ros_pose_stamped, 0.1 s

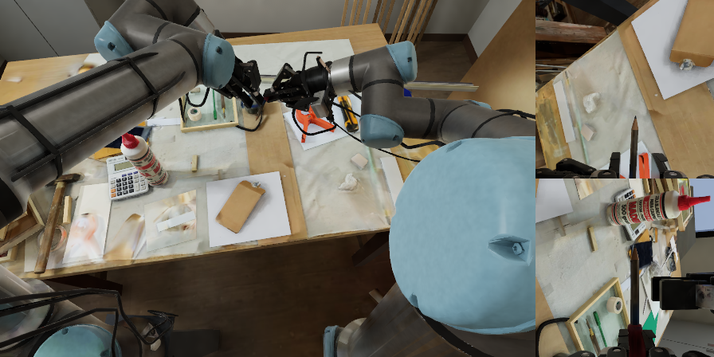R 579 9 230, 22 83 -52, 13 50 86, 14. L 545 48 248, -14 -55 -82, 21 79 -57, 29. Camera 65 -13 766, 46 3 -89, 4 -100 -2
right_pose: {position: {x: 0.5789, y: 0.0090, z: 0.2301}, orientation: {x: 0.112, y: 0.863, z: 0.488, w: 0.063}}
right_gripper: {position: 0.0135}
left_pose: {position: {x: 0.5449, y: 0.0478, z: 0.2477}, orientation: {x: -0.121, y: -0.946, z: 0.298, w: 0.037}}
left_gripper: {position: 0.0293}

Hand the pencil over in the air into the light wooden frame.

right_pose: {position: {x: 0.5806, y: 0.0138, z: 0.2371}, orientation: {x: 0.112, y: 0.863, z: 0.489, w: 0.063}}
right_gripper: {position: 0.0000}
left_pose: {position: {x: 0.5442, y: 0.0478, z: 0.2483}, orientation: {x: -0.121, y: -0.946, z: 0.298, w: 0.037}}
left_gripper: {position: 0.0295}
